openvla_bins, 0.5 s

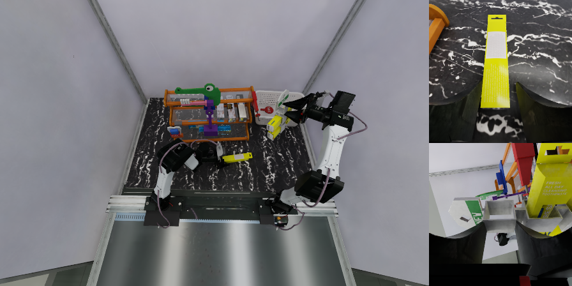R 312 -151 735, -70 -45 55, 20 62 76, 47. L 82 104 1038, 96 1 28, 13 86 -49, 58. Camera 975, -1 -49 -87

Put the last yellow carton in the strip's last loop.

128 128 128 128 128 128 2 128 128 128 128 128 128 65
